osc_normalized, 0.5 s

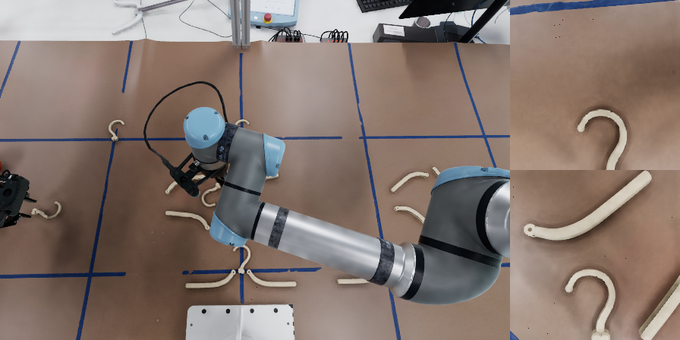R 452 57 38, 0 0 -100, 71 70 0, 39. L 382 572 38, 0 0 -100, -100 10 0, 39. Camera 190 -22 798, 36 -3 -93, -3 -100 2

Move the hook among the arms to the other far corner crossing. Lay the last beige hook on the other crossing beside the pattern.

[-0.013, -0.001, -0.019, 0.000, 0.000, 0.000, 0.12, -0.021, 0.017, -0.017, 0.000, 0.000, 0.000, 0.12]
